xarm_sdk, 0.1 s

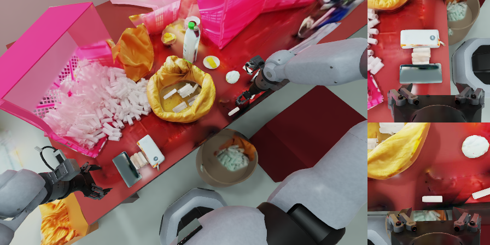R 356 -512 153, 17 0 -98, -1 -100 0, 85. L 397 161 211, 0 -31 -95, -100 -1 0, 89. Camera 173 -32 907, 31 -23 -92, -59 -81 0
right.set_servo_cartesian([356.4, -511.5, 153.1, -179.9, -10.0, -0.7])
right.set_gripper_position(801)
left.set_servo_cartesian([396.9, 160.9, 211.1, 179.9, -18.2, -89.4])
left.set_gripper_position(843)

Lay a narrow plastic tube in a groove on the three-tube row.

right.set_servo_cartesian([355.9, -511.6, 145.7, -179.9, -9.9, -0.7])
right.set_gripper_position(805)
left.set_servo_cartesian([396.2, 160.4, 211.3, 180.0, -18.3, -89.4])
left.set_gripper_position(848)
